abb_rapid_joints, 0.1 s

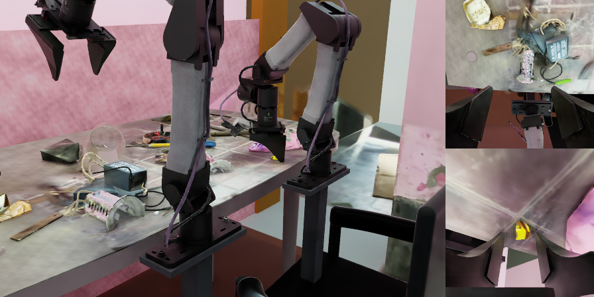R joints -10 79 37 -49 0 -49, 158 -285 14, -1 1 -100, 62 -78 -1, 47. L joints 12 85 110 -86 5 10, 274 281 309, 49 2 -87, 1 -100 -2, 87. Camera -558 813 443, 62 -73 -30, -76 -65 0
T_ROB_R: MoveAbsJ [-10.4,78.8,37.1,-48.9,-0.3,-48.9], vmax, fine, tool0;
T_ROB_R: g_MoveTo 47.0;
T_ROB_L: MoveAbsJ [11.9,84.7,110.1,-86.5,4.5,10.4], vmax, fine, tool0;
T_ROB_L: g_MoveTo 87.0;

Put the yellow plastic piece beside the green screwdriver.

T_ROB_R: MoveAbsJ [-10.5,79.0,37.0,-48.4,-0.5,-48.5], vmax, fine, tool0;
T_ROB_R: g_MoveTo 46.3;
